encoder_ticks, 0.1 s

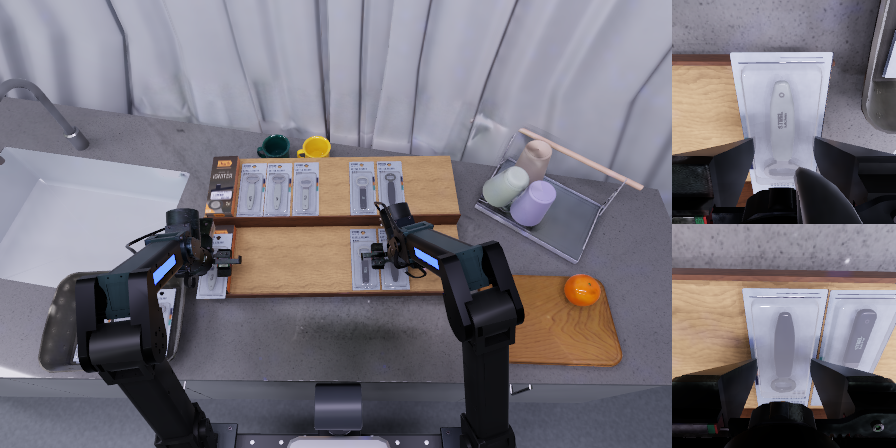R joints 16 123 73 -23 3 15, 412 -131 67, 26 2 -97, -4 100 1, 52. L joints 9 108 60 -25 4 7, 370 300 111, 26 -1 -97, -2 100 -1, 49. Camera -5 -6 1035, 47 2 -88, 1 -100 -1
2225,3452,2876,1791,2085,2218,52,2149,3276,2727,1765,2092,2125,49

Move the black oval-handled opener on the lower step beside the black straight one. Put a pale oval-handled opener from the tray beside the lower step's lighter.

2226,3457,2873,1797,2092,2221,11,2084,3306,2763,1758,2065,2057,6
